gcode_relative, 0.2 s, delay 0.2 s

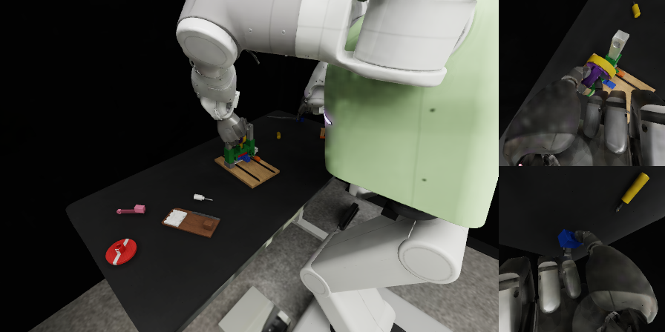R 479 -450 60, 21 6 -98, -25 97 1, 20, tips -43 -82 195, -42 -110 196, -24 -79 96, -4 -83 91, 16 -88 80. L 500 34 151, 40 -76 -51, -71 9 -70, 18, tips -42 81 194, -42 107 195, -25 76 99, -5 79 94, 14 82 85. Camera -67 610 564, 53 -62 -57, -76 -65 0

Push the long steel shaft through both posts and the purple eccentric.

T1 G91 G1 X1.3 Y13.3 Z-5.0 A-0.3 B-0.5 C-5.7 S0.0
T2 G91 G1 X0.0 Y0.0 Z0.0 A0.0 B0.0 C0.0 S0.0
